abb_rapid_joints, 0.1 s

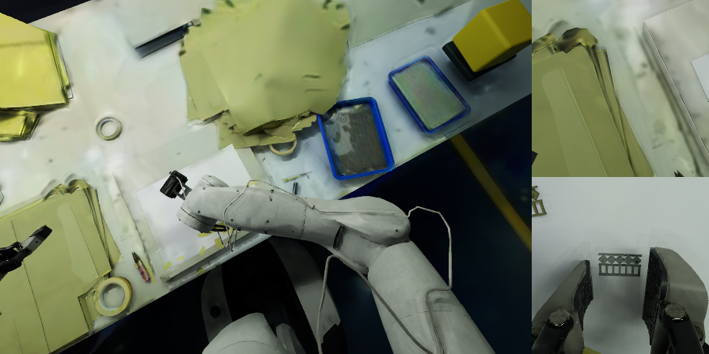R joints -42 -70 19 -85 -46 22 70, 394 -21 45, 21 16 -97, 61 -79 0, 33. L joints 89 -76 -112 -118 58 -25 -65, 450 343 250, 77 -22 -60, -27 -96 0, 120. Camera 275 -160 713, 17 -7 -98, -38 -93 0
T_ROB_R: MoveAbsJ [-42.5,-69.8,19.4,-85.0,-45.8,22.5,70.4], vmax, fine, tool0;
T_ROB_R: g_MoveTo 33.3;
T_ROB_L: MoveAbsJ [88.7,-75.7,-111.7,-117.8,57.6,-25.5,-65.3], vmax, fine, tool0;
T_ROB_L: g_MoveTo 120.2;

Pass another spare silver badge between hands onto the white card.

T_ROB_R: MoveAbsJ [-42.2,-69.6,19.5,-85.9,-45.8,22.8,71.3], vmax, fine, tool0;
T_ROB_R: g_MoveTo 32.6;
